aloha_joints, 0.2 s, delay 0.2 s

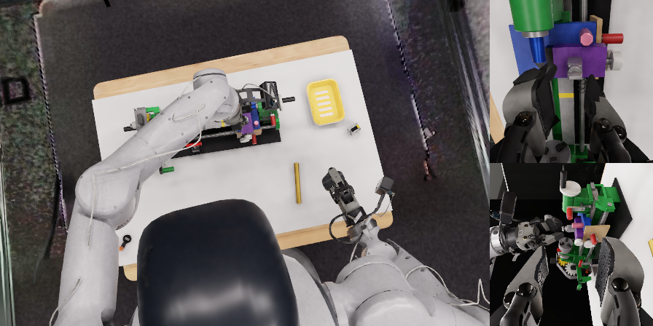R joints -133 -41 77 -101 21 -43 -16, 261 -305 142, 96 24 -12, -10 -10 -99, 45. L joints 8 -98 11 -43 22 -37 -49, 454 -106 144, 0 -27 -96, -100 5 -1, 22. Camera 155 -49 1361, 14 -3 -99, -20 -98 0
[0.145, -1.718, 0.188, -0.749, 0.383, -0.646, -0.853, 0.18, -2.314, -0.718, 1.346, -1.768, 0.373, -0.747, -0.288, 0.37]

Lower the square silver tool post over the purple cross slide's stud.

[0.117, -1.678, 0.171, -0.823, 0.353, -0.628, -0.892, 0.18, -2.254, -0.777, 1.451, -1.565, 0.089, -0.860, -0.297, 0.37]
